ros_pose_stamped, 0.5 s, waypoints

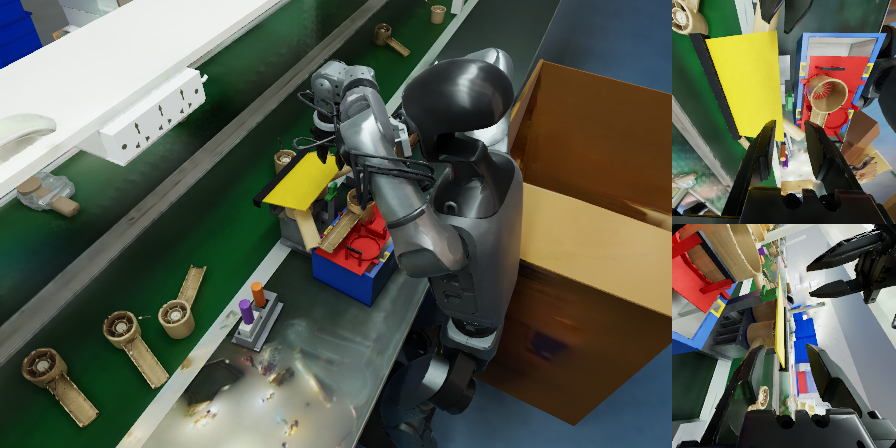R 267 -125 180, 47 87 -17, 33 0 94, 46. L 260 -24 227, -1 -1 -100, -100 8 1, 31. Camera -78 568 801, 33 -59 -74, -87 -48 0
right_pose: {position: {x: 0.2673, y: -0.1246, z: 0.1800}, orientation: {x: 0.293, y: 0.706, z: 0.642, w: 0.064}}
right_gripper: {position: 0.0456}
left_pose: {position: {x: 0.2601, y: -0.0244, z: 0.2274}, orientation: {x: 0.680, y: -0.733, z: 0.000, w: 0.006}}
left_gripper: {position: 0.0307}

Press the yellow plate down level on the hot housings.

right_pose: {position: {x: 0.2645, y: -0.1273, z: 0.1796}, orientation: {x: 0.298, y: 0.703, z: 0.643, w: 0.060}}
right_gripper: {position: 0.0000}
left_pose: {position: {x: 0.2600, y: -0.0246, z: 0.2274}, orientation: {x: 0.679, y: -0.734, z: 0.000, w: 0.006}}
left_gripper: {position: 0.0303}
